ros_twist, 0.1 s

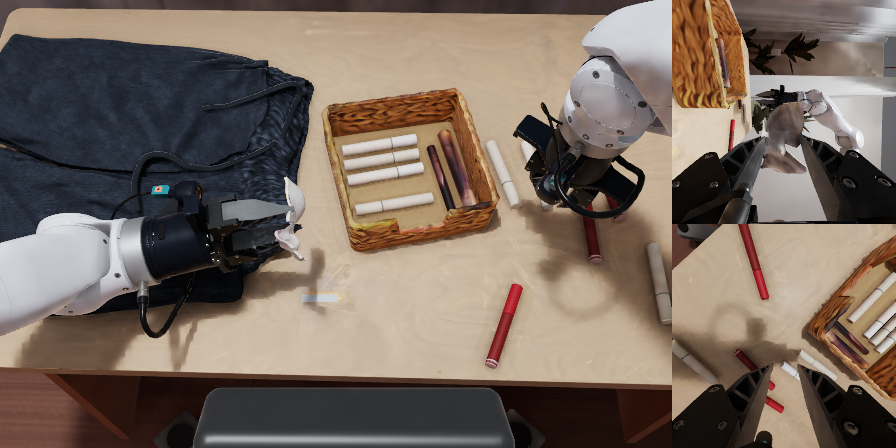R 462 -243 100, 10 6 -99, 62 78 10, 27. L 392 63 154, 14 -98 13, -1 13 99, 38. Camera 8 3 851, 48 1 -88, 0 -100 -1

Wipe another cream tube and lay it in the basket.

right_twist: {linear: {x: -0.024, y: -0.055, z: -0.005}, angular: {x: -0.06, y: 0.05, z: 0.01}}
right_gripper: {position: 0.028}
left_twist: {linear: {x: 0.000, y: 0.000, z: 0.000}, angular: {x: 0.00, y: 0.00, z: 0.00}}
left_gripper: {position: 0.000}
